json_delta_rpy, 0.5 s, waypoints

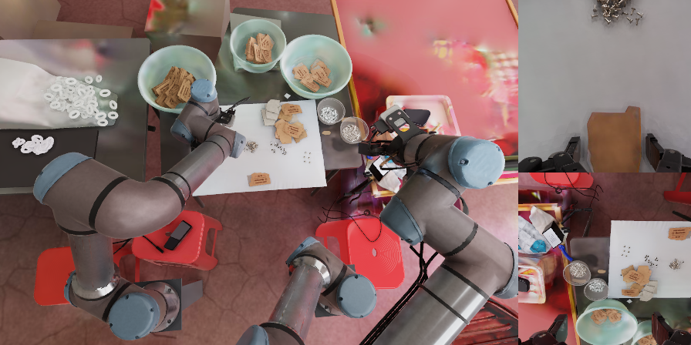R 373 -357 433, 49 0 -87, -1 100 0, 88. L 618 92 20, 0 0 -100, -93 37 0, 71. Camera 108 -6 1108, 29 -6 -95, -8 -100 4

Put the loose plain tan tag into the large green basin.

{"left": {"position": {"x": -0.8, "y": 0.5, "z": -6.6}, "rotation": {"roll": 0.0, "pitch": 0.1, "yaw": 0.1}}}
